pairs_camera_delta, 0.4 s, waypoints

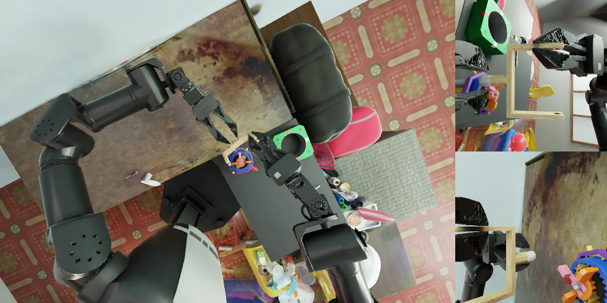R 75 -47 566, -56 -70 43, -76 65 7, 7. L 13 -46 647, 63 70 34, -76 65 7, 27. Camera 819, 0 11 -99

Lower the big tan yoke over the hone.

R: position x=+0 y=+0 z=+0 rotation rx=-0.1 ry=+0.0 rz=+0.0 grip=-7 | L: position x=-16 y=-17 z=-8 rotation rx=+0.1 ry=+0.0 rz=-0.1 grip=-1
